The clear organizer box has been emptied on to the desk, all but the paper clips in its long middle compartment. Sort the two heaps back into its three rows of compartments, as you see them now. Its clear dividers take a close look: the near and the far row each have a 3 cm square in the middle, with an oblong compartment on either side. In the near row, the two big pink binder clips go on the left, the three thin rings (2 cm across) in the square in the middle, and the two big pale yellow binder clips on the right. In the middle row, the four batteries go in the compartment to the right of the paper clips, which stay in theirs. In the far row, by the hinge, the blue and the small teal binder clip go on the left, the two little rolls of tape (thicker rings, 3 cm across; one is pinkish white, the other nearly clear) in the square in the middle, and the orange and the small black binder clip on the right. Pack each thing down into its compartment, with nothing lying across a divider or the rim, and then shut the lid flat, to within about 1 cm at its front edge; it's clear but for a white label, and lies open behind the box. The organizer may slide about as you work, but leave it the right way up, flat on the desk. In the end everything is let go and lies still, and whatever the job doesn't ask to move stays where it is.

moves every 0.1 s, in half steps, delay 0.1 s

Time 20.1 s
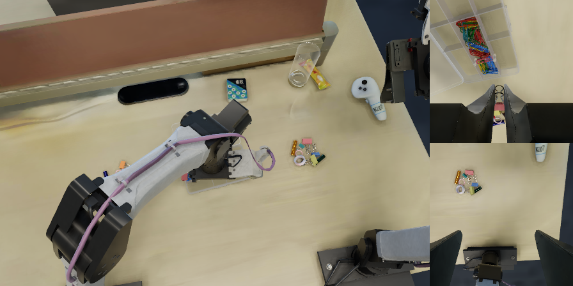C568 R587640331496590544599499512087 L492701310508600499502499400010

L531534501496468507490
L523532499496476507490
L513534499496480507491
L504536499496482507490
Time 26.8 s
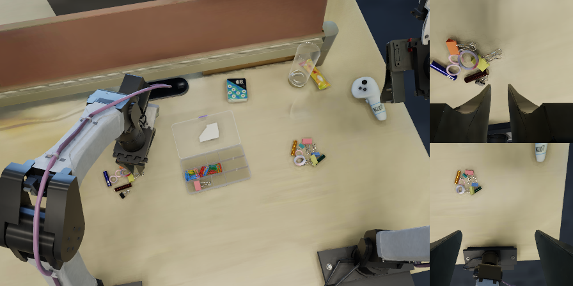C568 R587640331496590544599499512087 L449706316502600499599498485020

L420490510508444502500
L424492511508446502500
L445488508508462502500
L454492506508466502500
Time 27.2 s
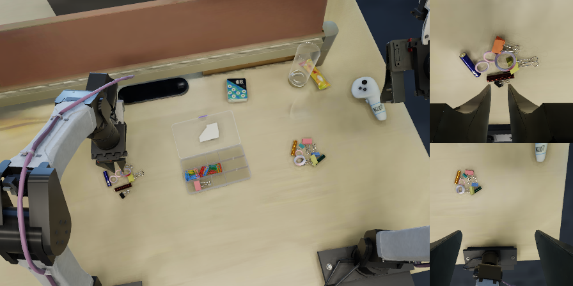C568 R587640331496590544599499512087 L437706317501600499599499513020

L458496504506470501500
L454496504506468501500
L460496505506472501500
L471504501503478503500
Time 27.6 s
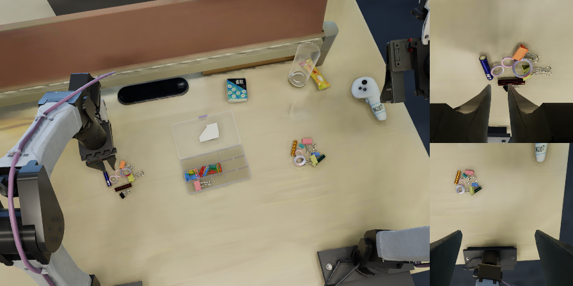C568 R587640331496590544599499512087 L431707318501600501596499528020

L479508501503484503500
L484512498501486502500
L484516498501486502500
L484518496500486502500
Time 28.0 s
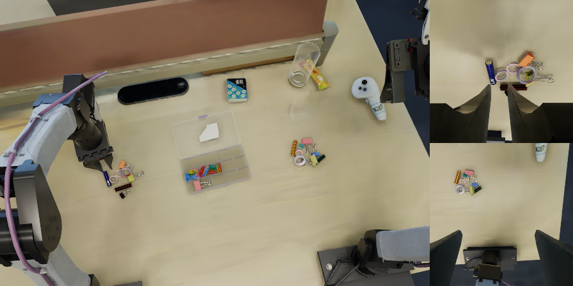C568 R587640331496590544599499512087 L429708318501600502594498535020

L483520494500486502500
L485516494500490502500
L485512494498492501500
L487508495
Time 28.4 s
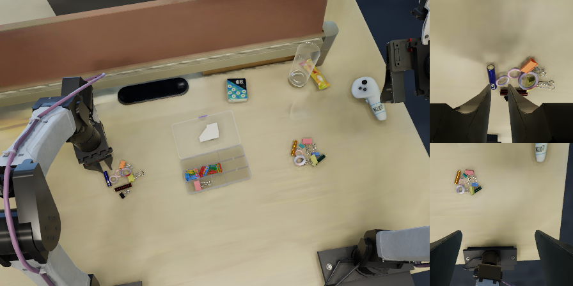C568 R587640331496590544599499512087 L429710318501600503592498538020

L488508497
L488506497
L488506497
L490506498
L495504497
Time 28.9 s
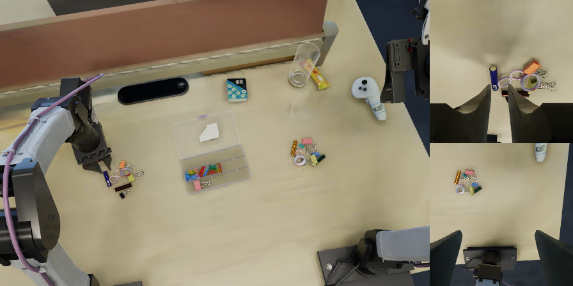C568 R587640331496590544599499512087 L428710318501600503592498540020

L499502498
L499502498
hold
hold
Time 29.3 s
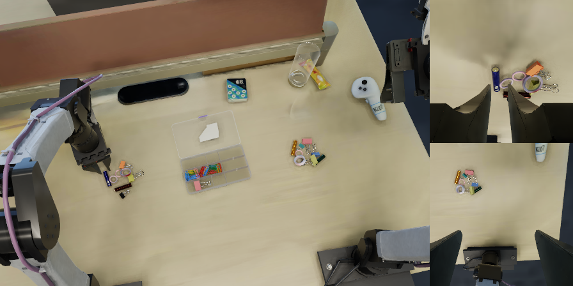C568 R587640331496590544599499512087 L427711318500600502591499541020

hold
hold
L502498500500508500512
L504496499500516500512
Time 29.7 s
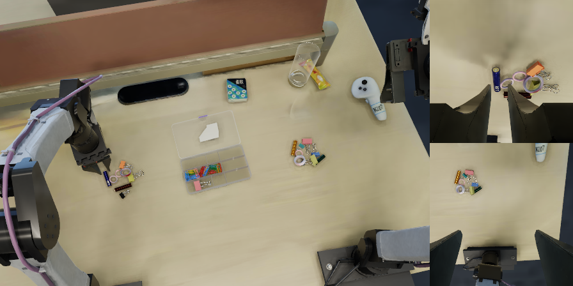C568 R587640331496590544599499512087 L427711318500600502591499541022

L506494499500532500507
L509492498498546500500
L511490498498554501500
L515490499498560500500
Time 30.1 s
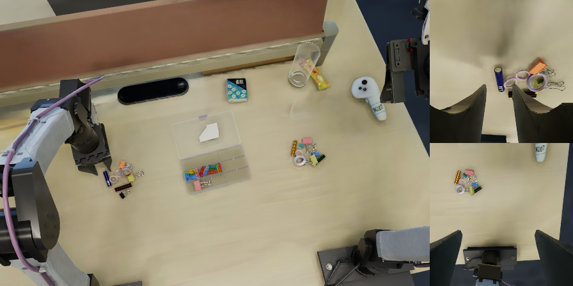C568 R587640331496590544599499512087 L427711317500600502595499531031

L516488502500562500500
L514488503500564500500
L516486502500564500500
L516484502500564500500
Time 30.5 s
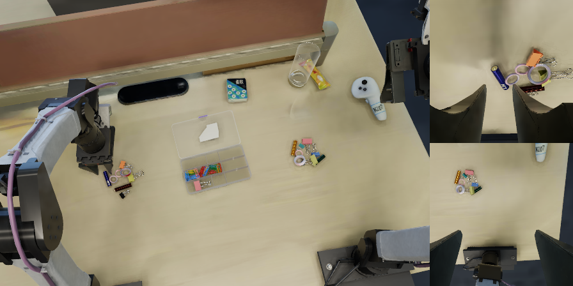C568 R587640331496590544599499512087 L428711317500600501600500504031

L516484502500564500500
L514482501500564500500
L515482499500564500500
L515480499502564500500
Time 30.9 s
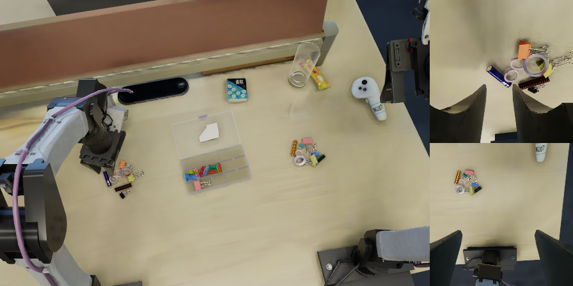C568 R587640331496590544599499512087 L430711316500600499597500476031

L515480497502564500500
L515478495502564500500
L515474495504562501500
L515472497506562499500
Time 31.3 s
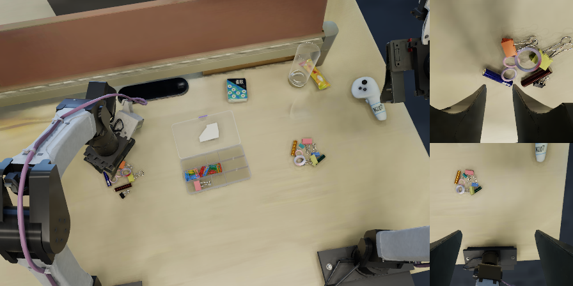C568 R587640331496590544599499512087 L431712316499600497587499450031

L515470497506564499500
L513472497506564499500
L515474497506564499500
L515474497504564501500
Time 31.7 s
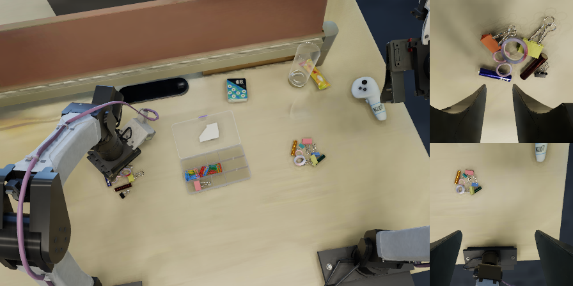C568 R587640331496590544599499512087 L432711314499600497570499428031

L515478499506556499500
L514480501506548499500
L512486503507534497500
L512490509509522498500
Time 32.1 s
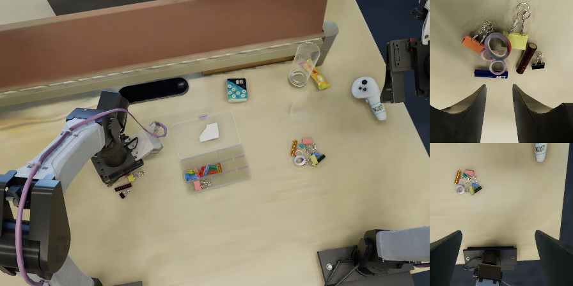C568 R587640331496590544599499512087 L433711312498600496551498414031

L510494509507514497500
L511496507507510497500
L511496507507510497500
L511494505505510497500
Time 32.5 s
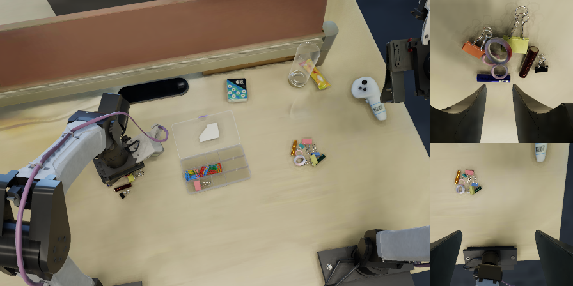C568 R587640331496590544599499512087 L433712313498600498548499412031

L511490505505508497500
L511488505505508497500
L511488505505508497500
L511488505505508497500
L511488505505508497500
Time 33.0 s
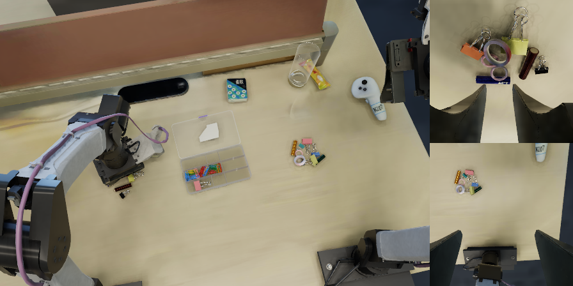C568 R587640331496590544599499512087 L433713312498600498547499412031

L511488505504506499500
L507488506504504499500
L505490505
L501494504
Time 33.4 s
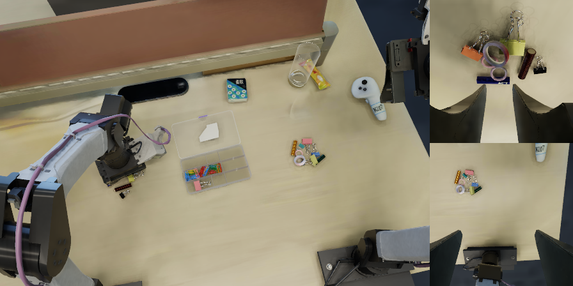C568 R587640331496590544599499512087 L434712313498600499544500410031

L501496502
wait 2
L502504500
L502512500500498500500
L504522501502494500500
L503532497500492500500
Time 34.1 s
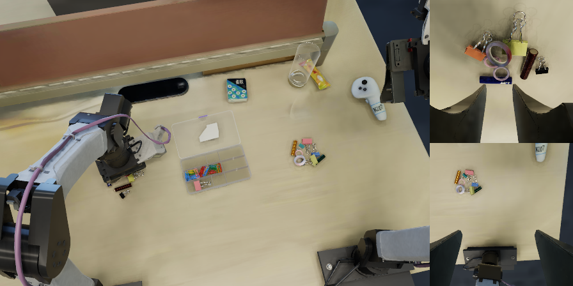C568 R587640331496590544599499512087 L435712314498600501544502410031

L502536490496490501500
L501538488494490501500
L501534488493492503500
L499532485491492502500
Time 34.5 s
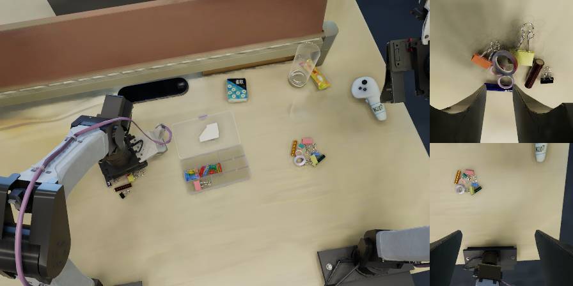C568 R587640331496590544599499512087 L435713316499600505546505411031

L497528485489494502500
L497528485489494502500
L497526485489494502500
L497526485491494502500
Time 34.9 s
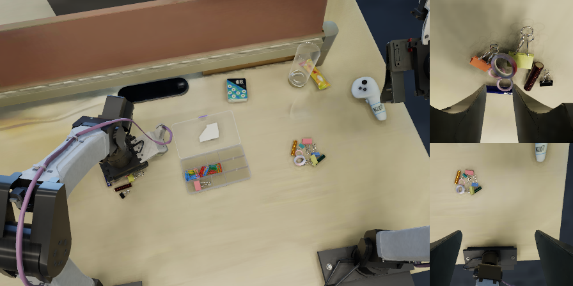C568 R587640331496590544599499512087 L436714315499600505546505411031

L496520489493496503500
L497512493
L499506498498498501481
L498502500500500500481
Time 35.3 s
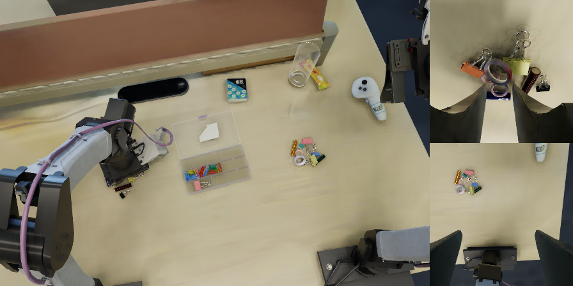C568 R587640331496590544599499512087 L435717314498600501548502412027

L498500500500500500489
L500500500500500500492
L500500500500500500492
L500500500500500500492
L500496500
L498494500
L500488500
L500482500
L500468502
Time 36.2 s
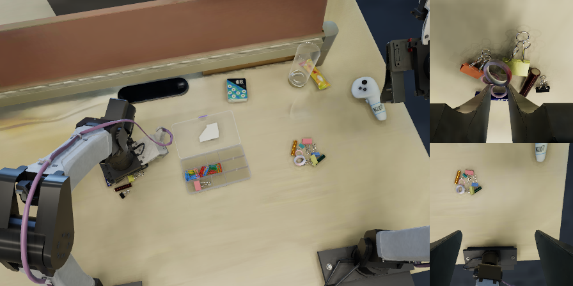C568 R587640331496590544599499512087 L435717314498600501548501412020

L499456506
L501434515506500499490
L504414528513500499490
L504410534517500498490
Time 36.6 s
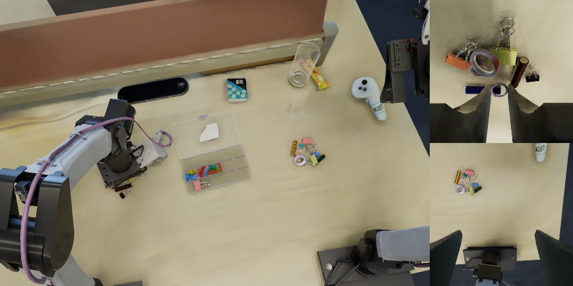C568 R587640331496590544599499512087 L435714310497600494548496413020

L504418534517500498490
L502440525515500497490
L503456521513500499490
L502464519513500499490
